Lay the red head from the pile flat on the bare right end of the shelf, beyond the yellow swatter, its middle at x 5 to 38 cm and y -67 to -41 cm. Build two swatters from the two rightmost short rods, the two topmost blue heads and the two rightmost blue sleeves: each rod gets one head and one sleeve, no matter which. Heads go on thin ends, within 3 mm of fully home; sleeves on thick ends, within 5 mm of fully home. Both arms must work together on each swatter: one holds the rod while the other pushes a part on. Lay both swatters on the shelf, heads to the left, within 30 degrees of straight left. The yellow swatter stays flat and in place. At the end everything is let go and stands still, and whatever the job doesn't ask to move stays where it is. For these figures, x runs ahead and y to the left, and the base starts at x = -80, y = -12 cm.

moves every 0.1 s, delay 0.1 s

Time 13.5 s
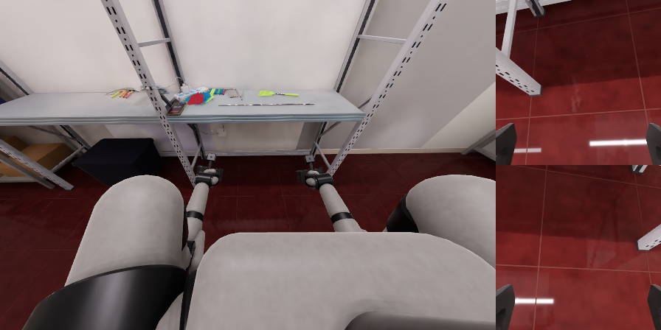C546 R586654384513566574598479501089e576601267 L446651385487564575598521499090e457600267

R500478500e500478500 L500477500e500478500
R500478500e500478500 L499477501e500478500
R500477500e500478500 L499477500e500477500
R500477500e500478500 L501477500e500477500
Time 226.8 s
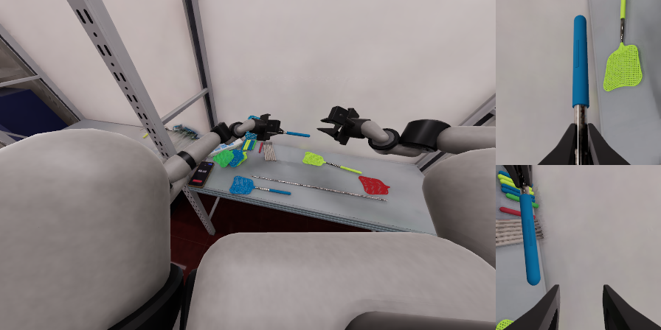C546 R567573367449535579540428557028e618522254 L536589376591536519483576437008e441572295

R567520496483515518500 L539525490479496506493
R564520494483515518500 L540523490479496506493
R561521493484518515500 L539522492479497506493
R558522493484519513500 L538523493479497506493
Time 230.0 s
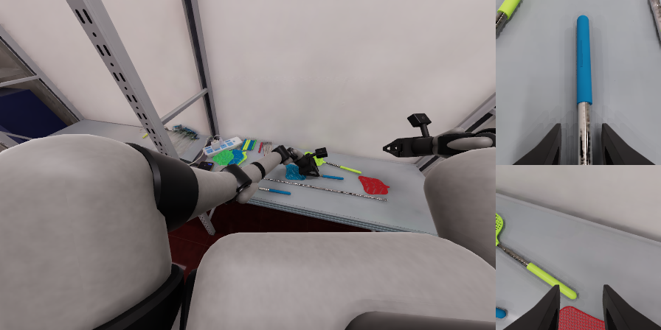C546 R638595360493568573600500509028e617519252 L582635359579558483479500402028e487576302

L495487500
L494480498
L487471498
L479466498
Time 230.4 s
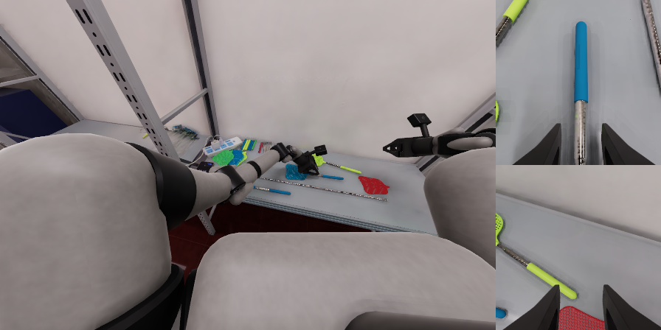C546 R638595360493568573600500509028e617519252 L580630359580558483480498402028e481577302

L472463496
L467462496
L470466495
L473470495
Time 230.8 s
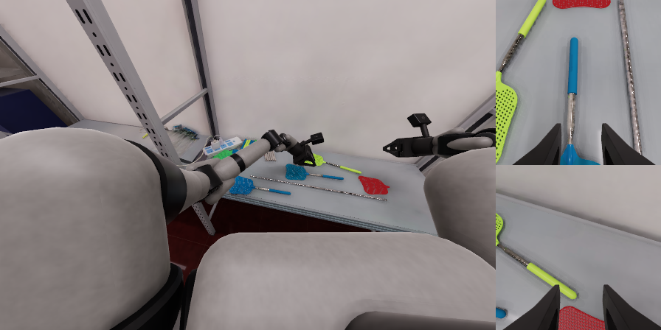C546 R638595360493568573600500509028e617519252 L570614358580558484481499402028e467576302

L482478496
L488484499
L495492498
L498496498
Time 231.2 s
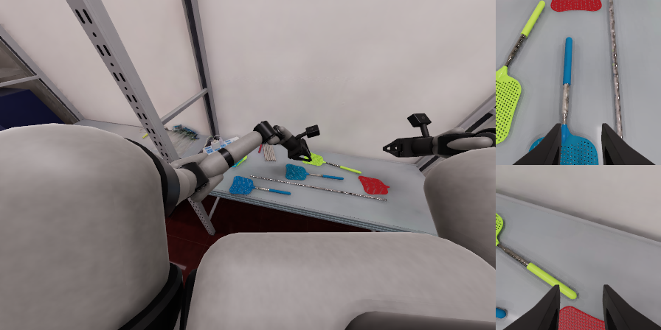C546 R638595360493568573600500509028e617519252 L563607357580558484481499402028e460573302

L500497498
L501497498
L501497498
L501497498
L501498498
L501498499
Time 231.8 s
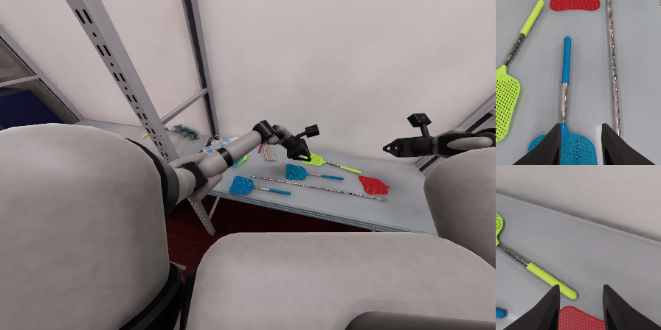C546 R638595360493568573600500509028e617519252 L563607357580558484480499402028e459573302

hold
hold
hold
hold
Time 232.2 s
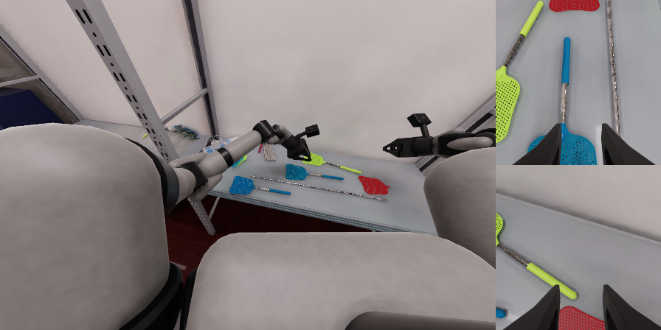C546 R638595360493568573600500509028e617519252 L563606357579558483480499402028e459573302

hold
hold
hold
hold
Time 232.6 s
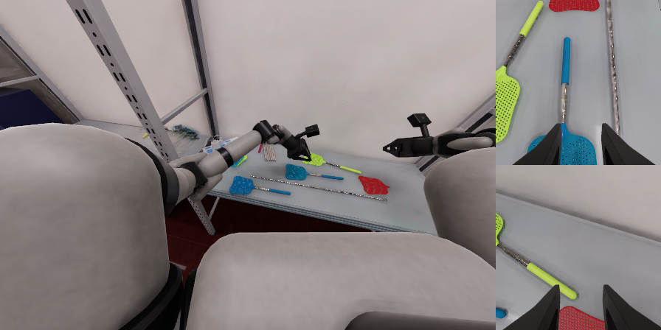C546 R638595360493568573600500509028e617519252 L563606357579558483480499402028e459573302

hold
hold
hold
hold
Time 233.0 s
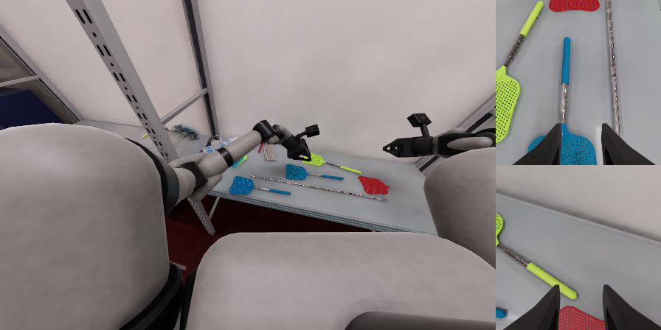C546 R638595360493568573600500509028e617519252 L563606357579558483480499402028e459573302

done
